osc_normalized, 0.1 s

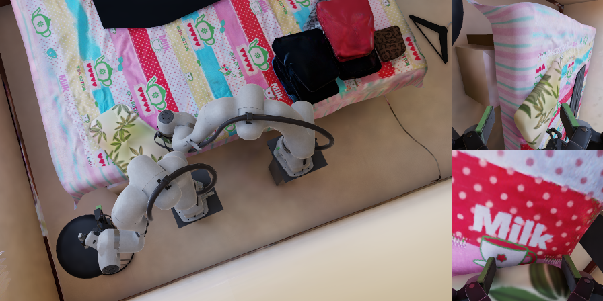R 279 262 13, -1 7 -100, -94 -34 -2, 91. L 34 674 153, 79 -1 -61, 62 1 79, 91. Camera -356 254 2200, 21 -10 -97, -39 -92 1

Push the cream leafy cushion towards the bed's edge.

[0.002, 0.006, 0.003, 0.000, 0.000, 0.000, -1.00, -0.001, -0.001, -0.002, 0.000, 0.000, 0.000, -1.00]
